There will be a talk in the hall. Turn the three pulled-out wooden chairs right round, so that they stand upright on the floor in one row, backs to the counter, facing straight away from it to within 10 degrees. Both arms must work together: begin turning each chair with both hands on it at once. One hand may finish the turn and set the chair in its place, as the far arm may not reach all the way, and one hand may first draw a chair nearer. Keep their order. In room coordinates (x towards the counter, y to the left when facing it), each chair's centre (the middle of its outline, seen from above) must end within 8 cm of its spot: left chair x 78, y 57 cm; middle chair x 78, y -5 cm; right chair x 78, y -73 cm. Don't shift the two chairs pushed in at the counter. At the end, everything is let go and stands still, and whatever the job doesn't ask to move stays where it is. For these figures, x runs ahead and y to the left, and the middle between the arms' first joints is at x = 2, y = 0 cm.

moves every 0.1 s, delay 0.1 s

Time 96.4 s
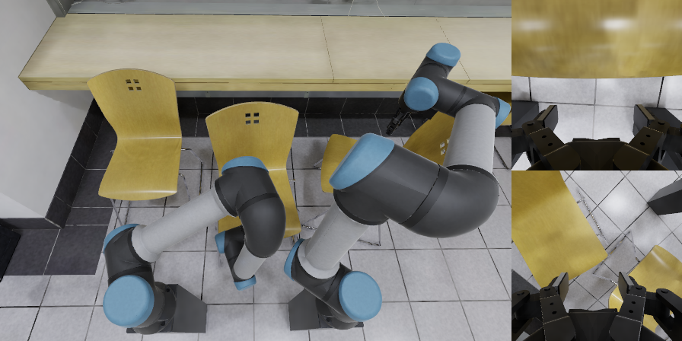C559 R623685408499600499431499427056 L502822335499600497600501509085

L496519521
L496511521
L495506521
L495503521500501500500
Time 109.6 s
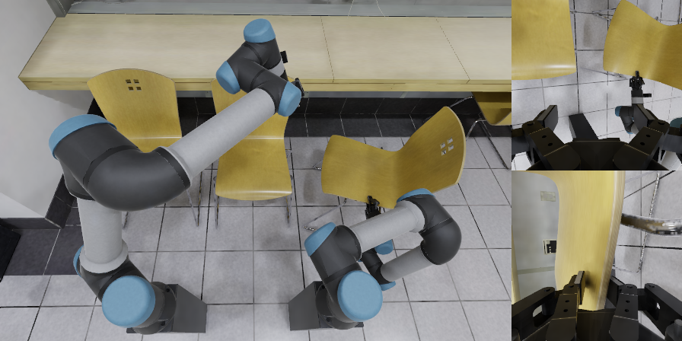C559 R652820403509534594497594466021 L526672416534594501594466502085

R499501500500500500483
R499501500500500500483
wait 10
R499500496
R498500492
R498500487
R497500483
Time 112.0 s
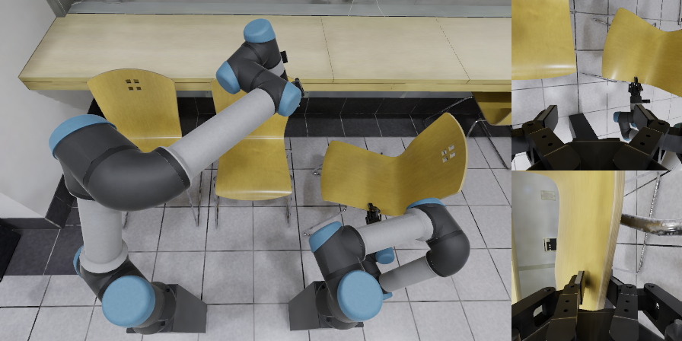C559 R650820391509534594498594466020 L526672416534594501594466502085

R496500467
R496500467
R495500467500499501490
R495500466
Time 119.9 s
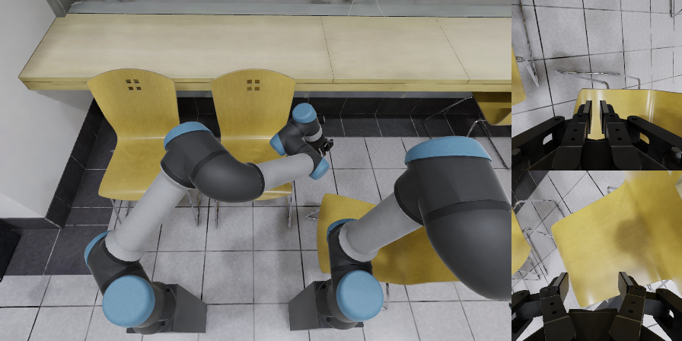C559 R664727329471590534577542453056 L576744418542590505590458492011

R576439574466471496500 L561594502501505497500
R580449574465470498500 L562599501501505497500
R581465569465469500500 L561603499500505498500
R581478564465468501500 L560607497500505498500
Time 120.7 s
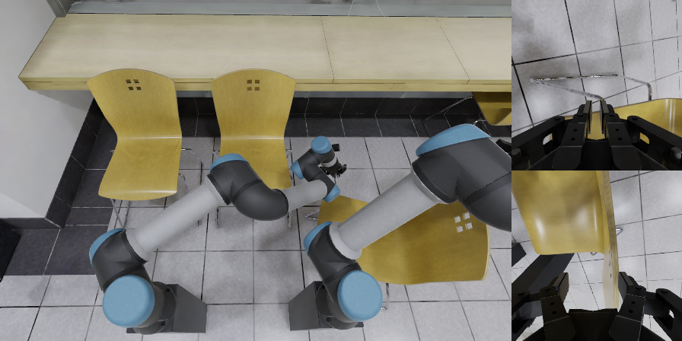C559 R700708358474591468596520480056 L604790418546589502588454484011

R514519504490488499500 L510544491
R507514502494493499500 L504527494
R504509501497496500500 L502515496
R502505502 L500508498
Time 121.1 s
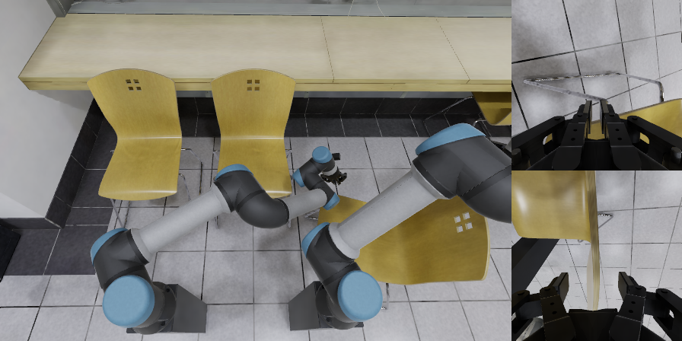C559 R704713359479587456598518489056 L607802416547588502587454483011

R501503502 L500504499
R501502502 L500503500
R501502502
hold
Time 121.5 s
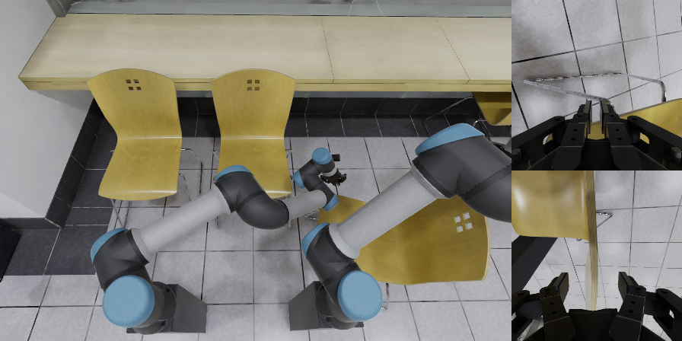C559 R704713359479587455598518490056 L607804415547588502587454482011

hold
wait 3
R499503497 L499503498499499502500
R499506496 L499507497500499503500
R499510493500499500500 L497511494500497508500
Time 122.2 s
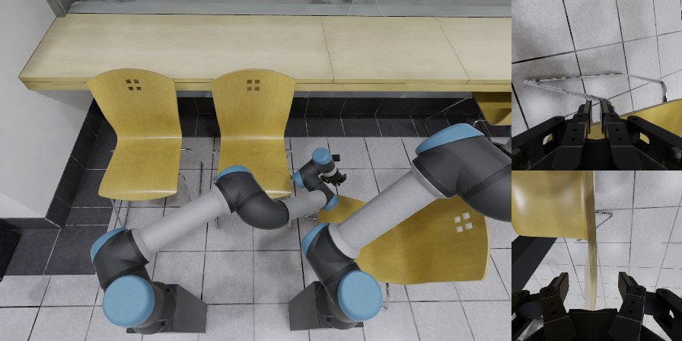C559 R705714360479587455598518490056 L607804415547588502587454482011

R500513491501498500500 L496515491500496513500
R500518488 L496521490501496515500
R499521485501498499500 L496525490501496515500
R498524484 L497529490501497511500
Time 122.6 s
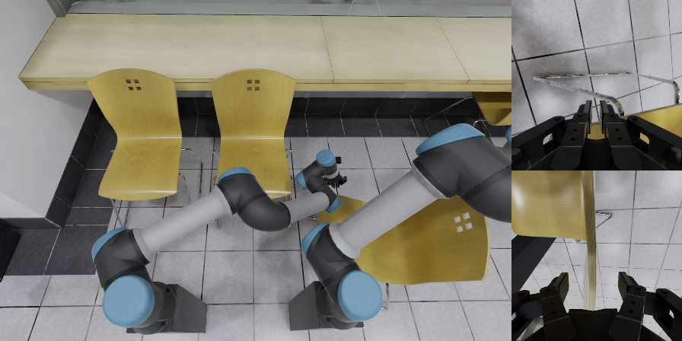C559 R704718358480587455598519492056 L606808414539592503591462484011

R496526482 L497532491500498507500
R496526483 L498532489500499504500
R495525483 L498531487
R496520486 L498525487
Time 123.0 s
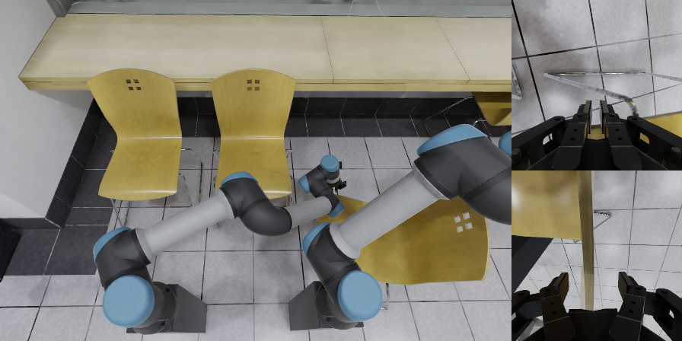C559 R703724355481587455598518493056 L606815411532595505594469486011

R497515489 L498519487
R499509492 L499513490
R500504494 L498510492
R500501496500500500460 L499507493
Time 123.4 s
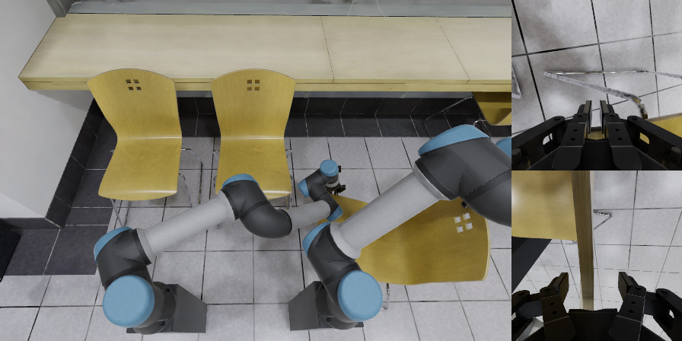C559 R702729352481587455598518493056 L605819409532595505594469486011

R500499497500500500460 L499506493
R501499498500500500460 L499505494
R501498498 L499504495
R501499499500500500460 L500503495
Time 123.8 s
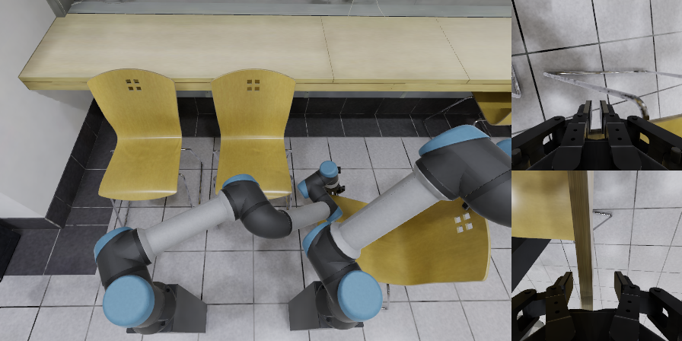C559 R702729351481587455598518493040 L605820408532595505594469486011

R500499500500500500471 L500503496
R500499500500500500486 L500503496
R500500501500500500488 L500502497
R500500501500500500493 L499502497
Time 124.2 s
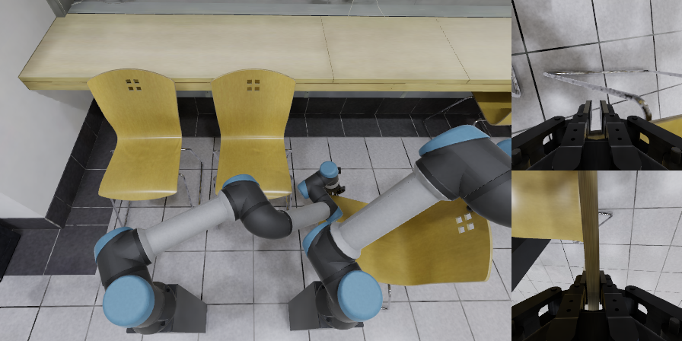C559 R702729351481587455598518493011 L605820408532595505594469486011

R500500501500500500494 L499502498
R500500501500500500494 L499502499
hold
hold
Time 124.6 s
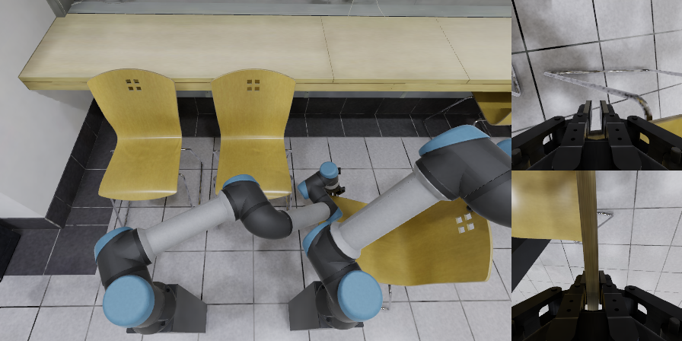C559 R702729351480587455598518493010 L605821407531595505594470486011

R498498501 L498500499
R495495501500500499490 L496500498
R490492502 L493499497
R484488503500500497490 L490498497
R480486504500500497490 L488497498
R476484504500500496490 L487497498
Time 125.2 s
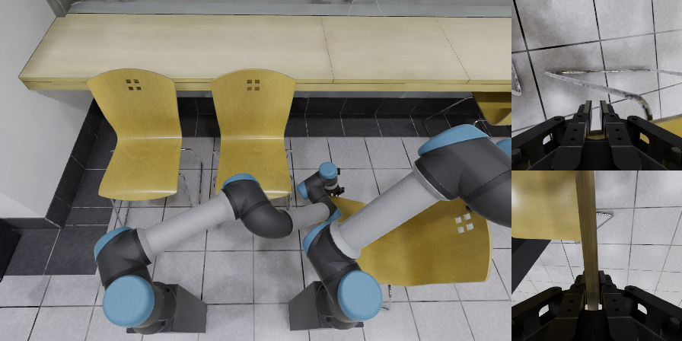C559 R701728351481587455598518493010 L604821407531595505594470486011

R475483505500500496490 L487497500
R474482505500499496490 L487496501
R477484507500499496490 L489496502
R481485509500498497490 L490496503500499500500
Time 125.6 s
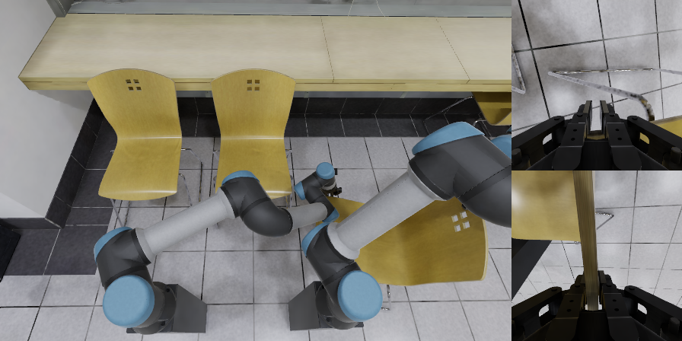C559 R695725352483588455599515493010 L601821406531595505594470486011

R488488516500497497490 L492496505499497501500
R495491523500495498490 L493496507498496501500
R501493531500493499490 L494496509497493502500
R504495537500492499490 L493496510497492503500
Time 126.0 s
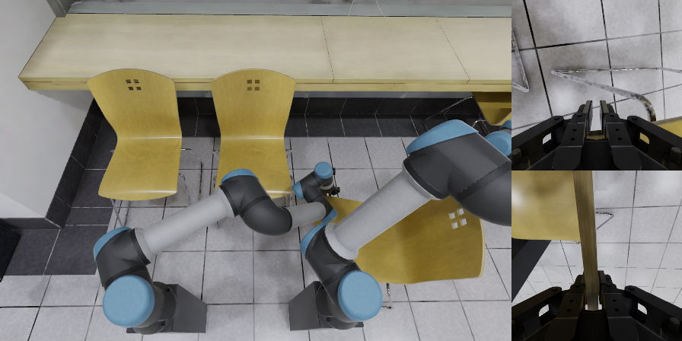C559 R692723354486588454599513495010 L598821407530595504595471488011

R507496543500490500490 L493496511496490504500
R508497546500489500490 L492497511495489505500
R508497549500488500490 L491497510495488505500
R508497550500488499490 L491498509494488505500
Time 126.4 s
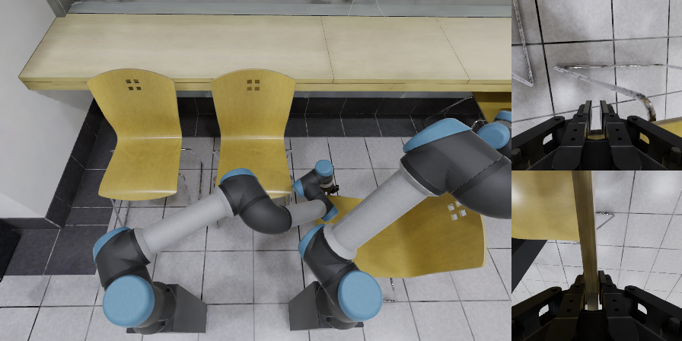C559 R693723363489588453599513502010 L597821408526596503596474496011

R508497551500487499490 L490498507494487505500
R507496551500487499490 L490498506494487505500
R506496551501486499490 L490498503493486506500
R505496552501485500490 L489498501493486506500
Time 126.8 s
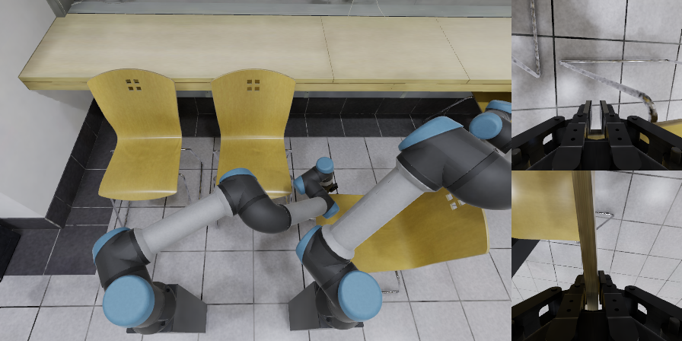C559 R695723375494588452598513512010 L594821409522598500597478508011

R504496552501485500490 L489498497492485506500
R502496552500484500490 L489498495491485505500
R501496551500484499490 L489498491491484505500
R499496550500483499490 L490496489491484505500
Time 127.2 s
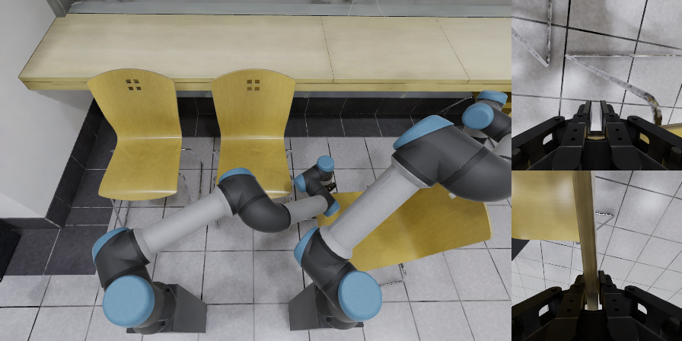C559 R696723386500588452596513524010 L591822408516599496597485521011

R497496548500483499490 L491495486490484504500
R495496546501482499490 L491495483490484504500
R493495544501482499490 L492494480490484504500
R491495543501482499490 L492494478490484503500
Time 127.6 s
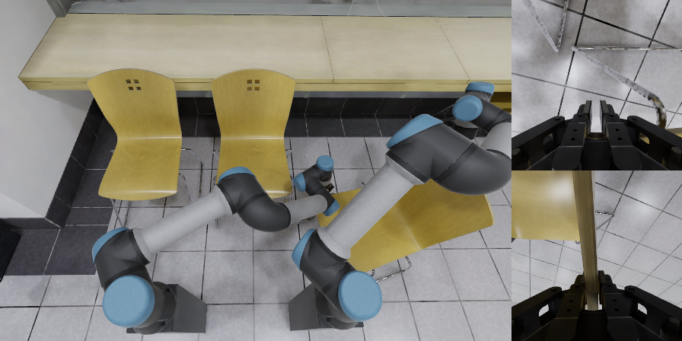C559 R696723397506588452592513537010 L588822404513599489594491534011

R489495541501482499490 L493494475489484503500
R488494540500482499490 L494493472489484502500
R486494538500482499490 L495493470489484502500
R485494537500482499490 L496493468489484502500
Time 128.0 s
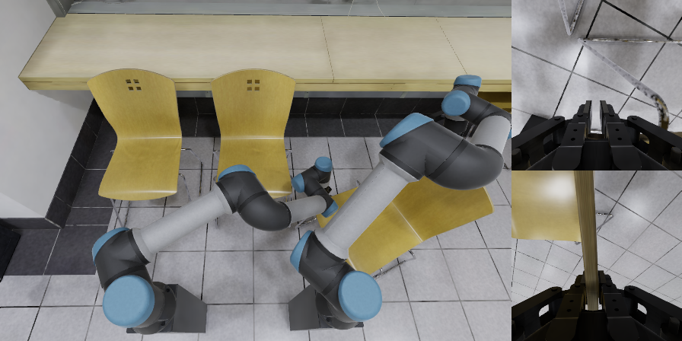C559 R692723407513588454585514551010 L585823396511597481587499548011

R483494535501482499490 L497493467489484501500
R481494533501482499490 L498493466489485500500
R479493531501482499490 L499493465489485500500
R477493529501482499490 L499493464489485499500
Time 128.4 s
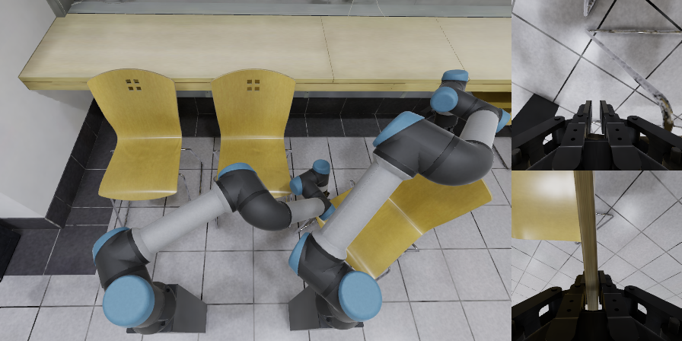C559 R689724414519588456578514562010 L584823388512596474581505558011

R475493528501481498490 L500492463489485499500
R473491527501481498490 L501492462489485498500
R470490527501480498490 L502492461488485498500
R467490526501480498490 L503492460488485497500
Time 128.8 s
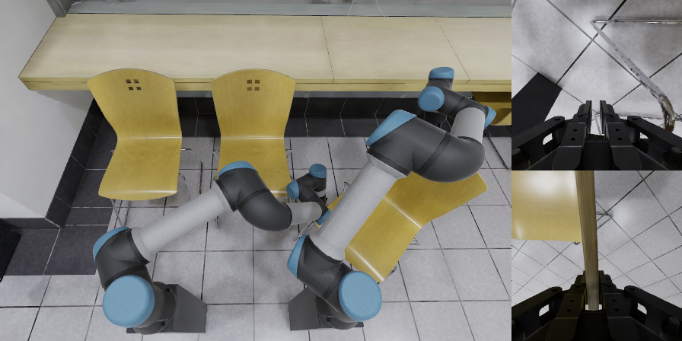C559 R683725420525588460567514572010 L582823379516593466573512567011

R464489526501480498490 L504492459488484496500
R461489525501479498490 L505492459488484496500
R459488524501479498490 L506492460488484495500
R458488524501479498490 L506492461488484495500
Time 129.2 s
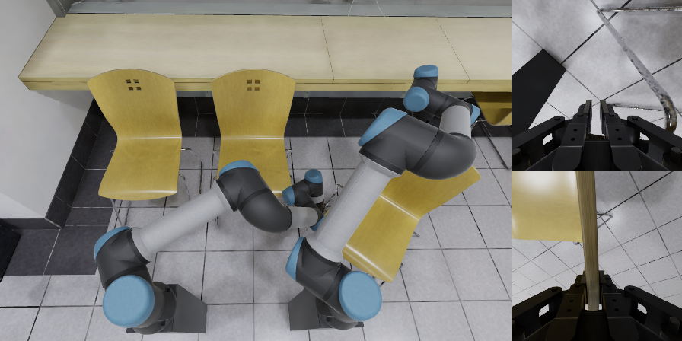C559 R674725426531588464555514582010 L582823368522588459564518575011

R457488523501480499490 L507491464489485494500
R457488522502480499490 L507491466489485494500
R459488521502482499490 L508491470490487494500
R461488520502483498490 L508492474491488494500
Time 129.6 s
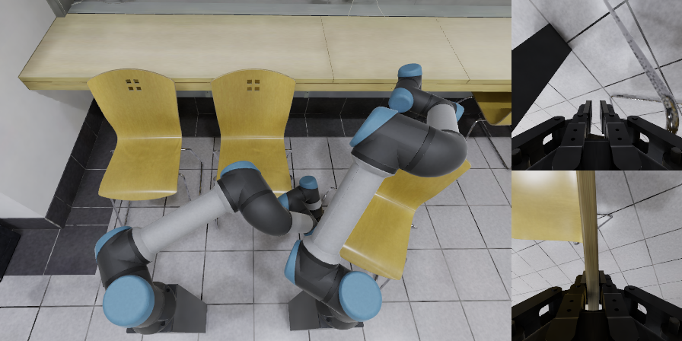C559 R664725431536588470540515590010 L583823358531583454555524580011

R471489519501487498490 L508492483494491495500
R480491519501490498490 L507494491496493496500
R490494519500494499490 L506496499498496497500
R498496520500496499490 L506497505499498498500
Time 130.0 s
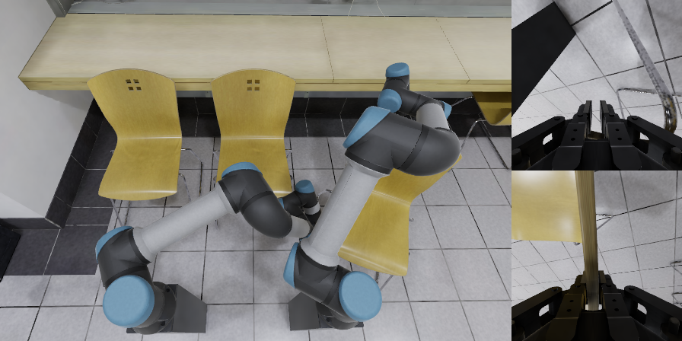C559 R655725435539588474529515595010 L584822353538579452548528583011

R503499521 L505498508
R505501522499499499490 L505499511
R506502522 L505499512
R507503522499500499490 L505499513
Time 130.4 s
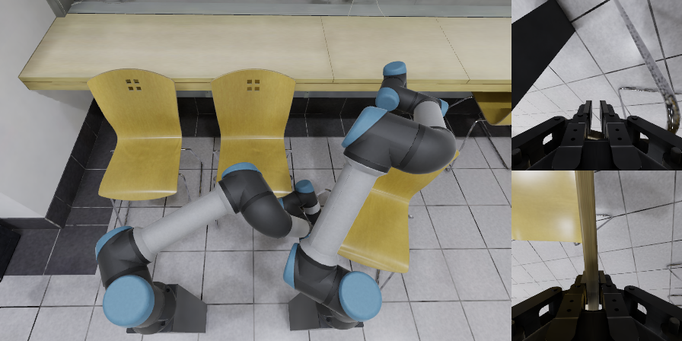C559 R656727438539588474528516595010 L585822354539578451548528583011

R506502521 L505499513
R506501519499500499490 L505499512
R505499515499499499540 L504498510
R503500511499499500540 L503498509
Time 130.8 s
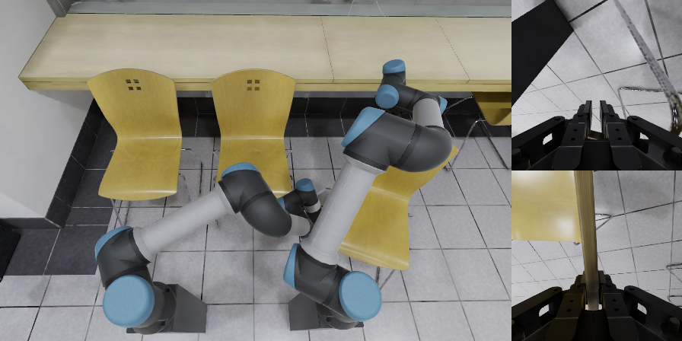C559 R657728442539588472528517594010 L586822356539578451548528583011

R501500508500499500540 L502498507
R500500505500500500540 L501498506
R499500504500500500540 L501498505
R499501502500500500526 L501498505
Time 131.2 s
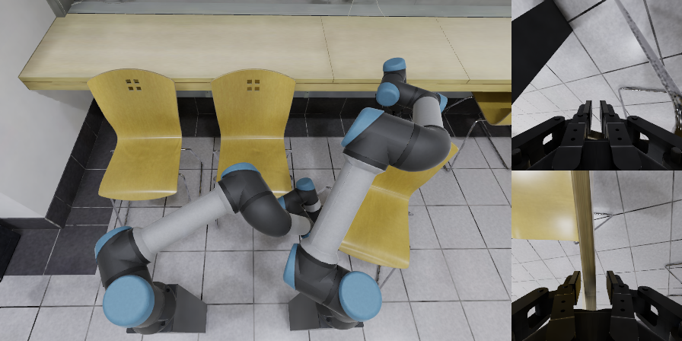C559 R658727444540588472528517595037 L586822356539578451548528583011

R498502501500500500512 L501498505
R498502501500500500506 L501499504
R499502500 L501499502
R499502500
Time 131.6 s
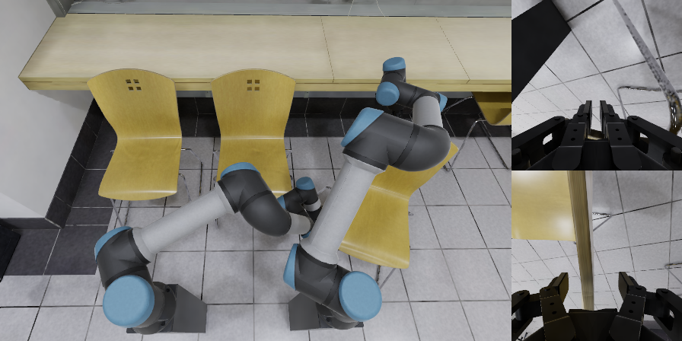C559 R658728445540588472528517595056 L586822358539578451548527583011

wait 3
R497494501 L494496502
R494487503 L489491505
R487471508500500500529 L476480512500500500540
R481456513500500500529 L465469519500500500540
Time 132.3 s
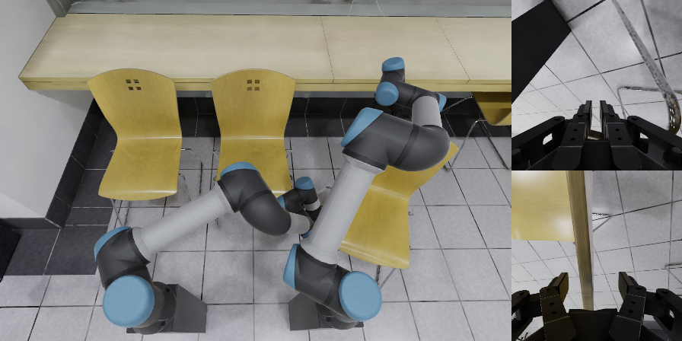C559 R657727445540587472528518594056 L585821358539578451548528583011

R478447510501505502529 L455454525504504499540
R476443506502509503529 L448442529507508499540
R477448492501516507520 L444428531511514499537
R479455479500520510506 L441417533514518499522
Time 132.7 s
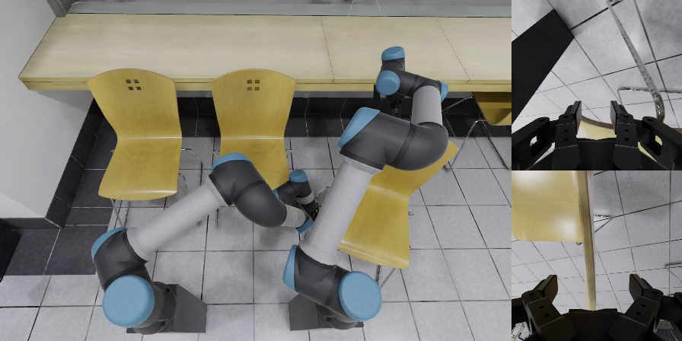C559 R652718447538588471531518594082 L575812363538579452550525583041

R483469461498525514500 L440408532516521499508
R487482448496528516500 L440402531518523500505
R491500432495531517500 L440398530519525500500
R495514422494534517500 L441397528519525500500
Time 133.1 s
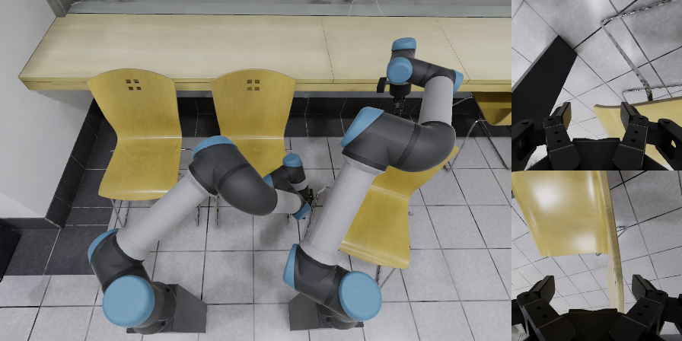C559 R647711438519591463548524584085 L560789372530586458566513574056

R498531412493535515500 L443398527519525500500
R499543406493535513500 L446401525518524500500
R500554404494535509500 L449406523517523499500
R500561403495534506500 L453411522516521499500
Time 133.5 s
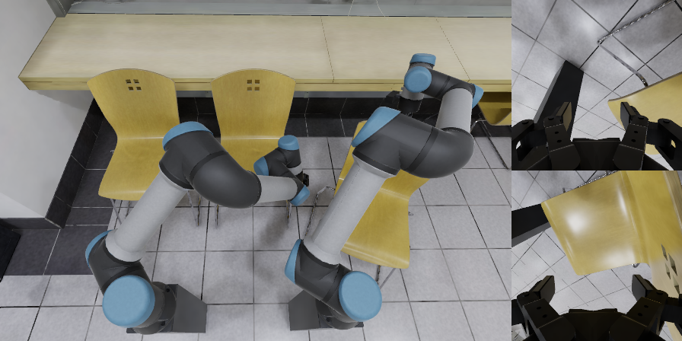C559 R647719417497589455566536566085 L547765379523591466580503561056

R500566404498532502500 L456417520515520499500
R500568405499531499500 L459422519514518500500
R498570406501530496500 L461426517513517500500
R497571407503529494500 L463430516513516500500
